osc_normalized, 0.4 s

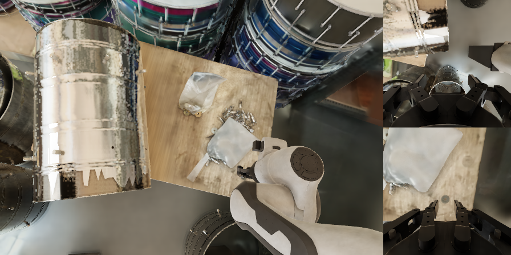R 387 -338 55, 0 -1 -100, -18 -98 1, 33. L 329 302 308, 1 0 -100, -100 0 -1, 85. Camera 341 -47 834, 25 -13 -96, -3 -99 12

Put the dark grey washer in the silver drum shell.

[0.003, 0.002, -0.092, 0.000, 0.000, 0.000, 0.23, 0.000, 0.000, 0.000, 0.000, 0.000, 0.000, -1.00]
